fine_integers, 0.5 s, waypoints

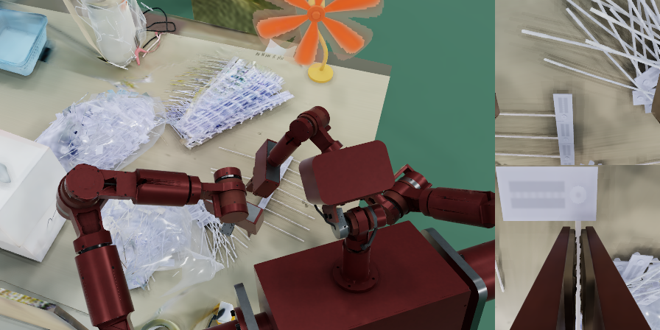R 479 32 55, 8 43 -90, -93 35 8, 1. L 356 107 96, 7 -7 -100, 70 71 0, 74. Camera -138 226 1161, 52 -16 -84, -29 -96 0
47873,3242,5471,-15646,23091,4491,101,35555,10737,9588,11538,28232,-552,7361

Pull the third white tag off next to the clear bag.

47106,5403,4270,-13061,25355,5158,0,35555,10737,9588,11535,28215,-557,7400
